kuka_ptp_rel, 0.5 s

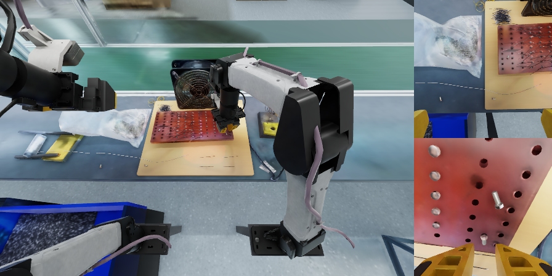R joints 24 124 106 -78 0 8, 356 -65 76, -11 -4 -99, 30 -96 0, 17. L joints 14 78 98 -84 7 12, 277 278 303, 46 -1 -89, 0 -100 1, 94. Camera 45 4 550, 50 1 -87, 1 -100 -1

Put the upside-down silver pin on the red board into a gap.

R: PTP_REL {A1 -0.09, A2 0.90, A3 0.49, A4 -0.43, A5 -0.18, A6 -0.10}
R: GRIP(17.8)
